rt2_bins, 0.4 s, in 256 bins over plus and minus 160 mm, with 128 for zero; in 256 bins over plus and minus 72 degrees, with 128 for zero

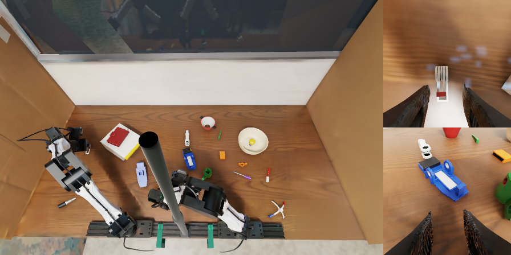R 247 13 44, 84 -30 -45, -31 -95 6, 38. L 419 587 66, 51 2 -86, 9 -100 3, 37. Camera -91 -44 1017, 55 2 -83, 1 -100 -1

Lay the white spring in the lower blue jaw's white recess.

0 128 129 130 129 128 128 157 130 127 128 128 128 128 156
